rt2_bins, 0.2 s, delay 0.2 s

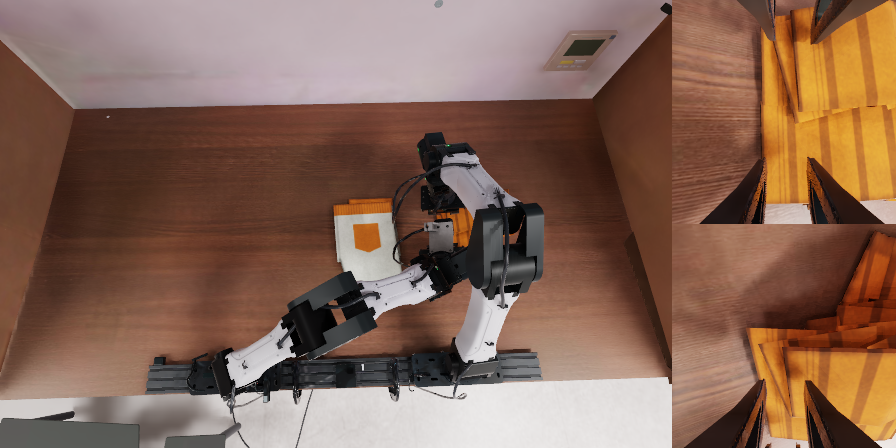R 377 -269 53, -6 -34 -94, -10 -93 34, 26. L 282 -261 39, 58 -36 -73, -7 -91 40, 27. Camera 27 30 901, 36 -2 -93, -3 -100 1

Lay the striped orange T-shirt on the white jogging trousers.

0 128 128 128 128 128 128 199 128 128 128 128 128 128 199
